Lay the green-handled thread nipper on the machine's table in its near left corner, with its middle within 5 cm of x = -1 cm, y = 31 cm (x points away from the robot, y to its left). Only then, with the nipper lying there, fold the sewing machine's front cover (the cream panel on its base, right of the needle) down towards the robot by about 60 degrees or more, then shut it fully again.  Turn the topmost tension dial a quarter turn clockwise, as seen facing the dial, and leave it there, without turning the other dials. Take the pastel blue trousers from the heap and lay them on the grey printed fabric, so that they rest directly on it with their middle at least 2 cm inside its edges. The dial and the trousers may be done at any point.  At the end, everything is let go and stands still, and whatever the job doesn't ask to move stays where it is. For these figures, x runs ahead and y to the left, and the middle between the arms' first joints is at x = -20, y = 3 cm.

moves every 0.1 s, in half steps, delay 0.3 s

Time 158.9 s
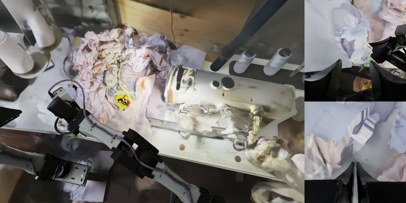C567 R406713332453569554576501565004 L363685322552543573566425498050

R496520501494500489500
R500522498494500489500
R503526495494500489500
R507528495492500487500
R507528495492500487500
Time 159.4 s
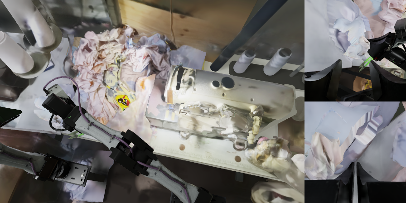C567 R401712335452568555576501565004 L363685322552543573566425498050

R507528495492500487500
R511528494492500487500
R517532491492500487500
R522534486491500485500
R522532486491500485500
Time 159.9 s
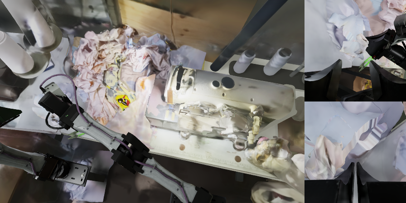C567 R397712337451567556576502565004 L363685322552543573566425498050

R518528489492500487500
R515524491494500489500
R515522491494500491500
R513520492495500493500
R509514494495500495500
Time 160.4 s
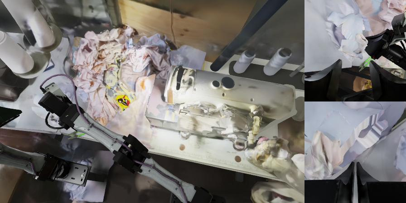C567 R399714336453570554576500565004 L363685322552543573566425498050

R507514495497500494500
R507514495497500494500
R506514497
R506514497
R506514497
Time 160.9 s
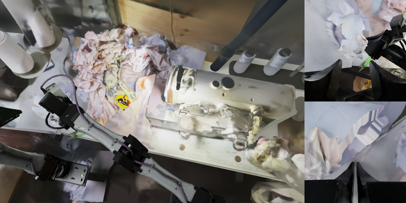C567 R399714336454571554576500565004 L363685322552543573566425498050

R504514497
R504512497
R504512497
R504512497
R504512497
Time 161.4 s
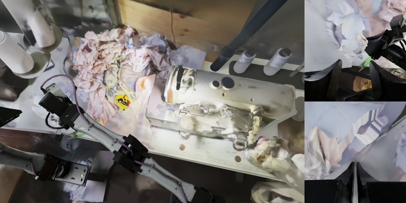C567 R399714336455571554576500564004 L363685322552543573566425498050

R504512497
R504512497
R504512497
R502510498
R502510498
R502510500
R502510500
R502510498
R502510498
R502510498
R502510500
R502510498
R502508498
R502508500
R509500494
R515492491
R520484486
R528474483
R542450472
R546434470
R551412465
R550392463501498508500
R547370464506498513500
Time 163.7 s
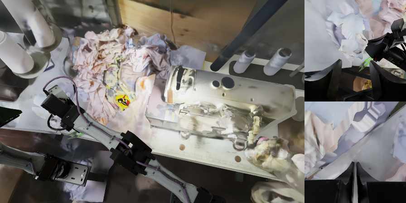C567 R406714332458574553577498564004 L363685322552543573566425498050

R545350464509498517500
R515350483512498524511
R523344480512498522511
R496346501517500530507
R483346507518500533500
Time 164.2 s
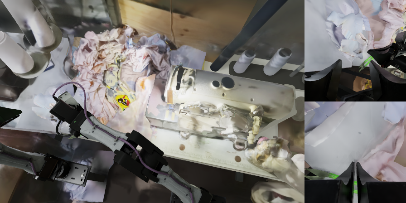C567 R422713321466582547576494565010 L363685322552543573566425498050

R467346518521500537500
R465354520520498535500
R465358520520498535500
R463356521520498535500
R463360519520500535500
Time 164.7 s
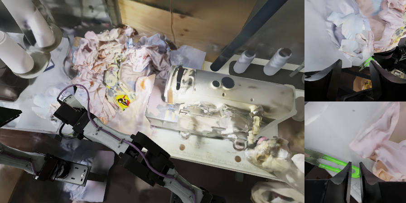C567 R425712319468583546576493565014 L363685322552543573566425498050

R489362504518500531500
R516374485515500526500
R523406482509498517500
R532424474506498513510
R537438469504500510510
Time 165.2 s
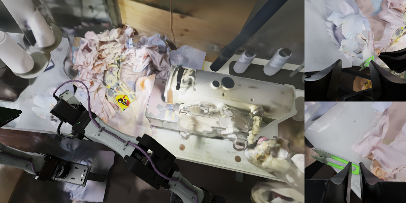C567 R425698319460576551576497564014 L363685322552543573566425498050

R558442458503500506506
R536440472503500508500
R542438472506500509511
R554446470503500508511
R575454463501500504508
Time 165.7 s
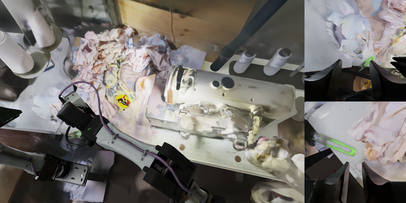C567 R434689313458575552576498565023 L363685322552543573566425498050

R551454477503500506500
R553456479503500508513
R565470477503500504513
R579478474500500502508
R560470486
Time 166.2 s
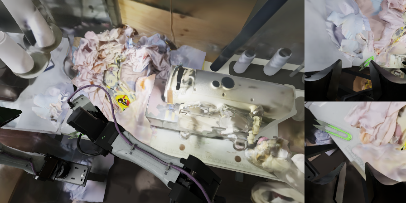C567 R444682307456573553576499565039 L363685322552543573566425498050

R551468491503498506513
R545478490503498504513
R547486488500498502508
R541484491
R533482492
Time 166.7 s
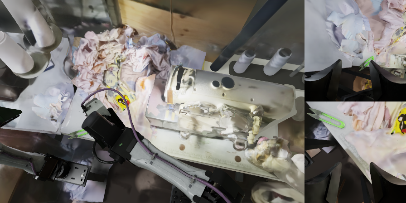C567 R456680303457573553577499564059 L363685322552543573566425498050

R529484493
R527488493
R529490493
R529490493
R529488491
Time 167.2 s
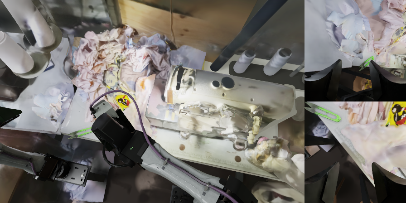C567 R461679302456572554577499564059 L363685322552543573566425498050

R521488494
R515490495
R512492498
R512492498
R512492498
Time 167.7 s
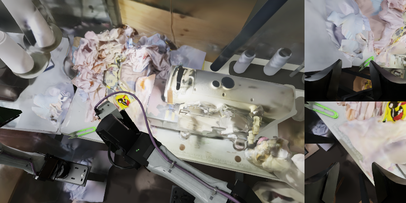C567 R464679301456572554577499564059 L363685322552543573566425498050

R510492498
R506494497
hold
hold
hold
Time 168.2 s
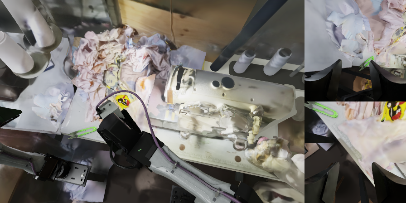C567 R465677300455572553576500565059 L363685322552543573566425498050

hold
R471504511502498502485
R445510522503496504485
R419514534505494505490
R417508537507494507500
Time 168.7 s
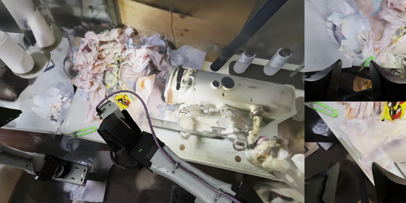C567 R465678300455572553576500565054 L363685322552543573566425498050

R405498537510492510485
R395490538511492514485
R382490545513492516491
R401496537511494514500
R403504535510492512484
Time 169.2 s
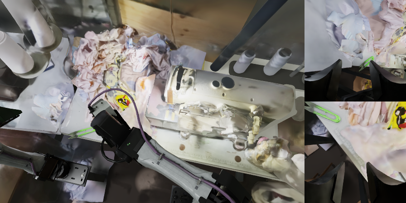C567 R455682305455572552575499567031 L363685322552543573566425498050

R399506538510492512484
R386508544510492512490
R406508532508492511500
R408516534508494509500
R409520538506494509500
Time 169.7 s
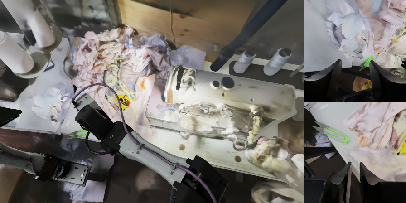C567 R441684312450569553572499569015 L363685322552543573566425498050

R398528544506494509500
R400540544505494507494
R402544543505494505494
R404544541505494505500
R404544543505494507500
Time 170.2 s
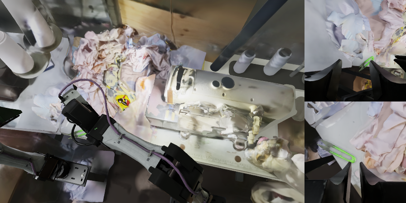C567 R428689319448567553571500571012 L363685322552543573566425498050

R407548540505494505500
R409552540503494506500
R417556537503494504500
R430558528
R452554516
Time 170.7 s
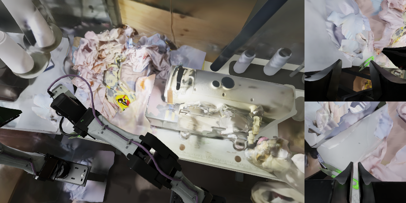C567 R411696329445564553569500572008 L363685322552543573566425498050

R462554513
R467554510
R465552510
R474552504
R478550502
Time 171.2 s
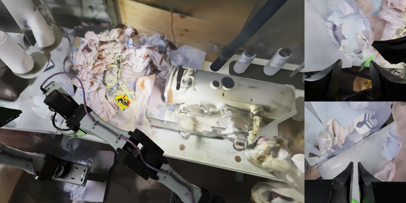C567 R404700333443563553568500573008 L363685322552543573566425498050

R478546504
R474544504
R474546504
R476550504497498496500
R478552504
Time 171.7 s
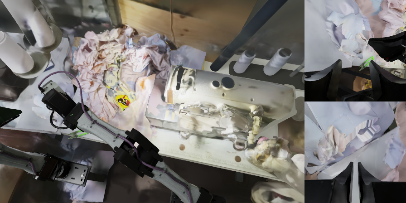C567 R401702335443563553568500573008 L363685322552543573566425498050

R484550499
R487548494
R489544494
R489540496
R487540496
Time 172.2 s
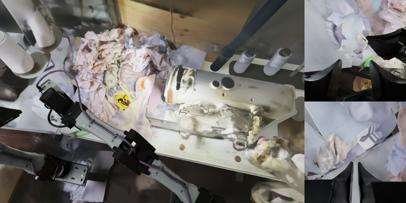C567 R399704337443563553568500573008 L363685322552543573566425498050

R487540496
R491538497
R495526495
R495508495
R493492497
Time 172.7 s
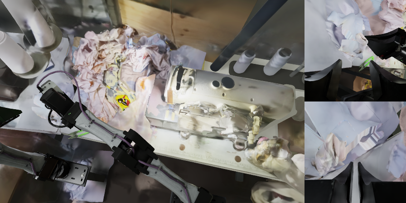C567 R398708337444564552568500573008 L363685322552543573566425498050

R493490497
R496490499
R498494498
R498494500
R498494500
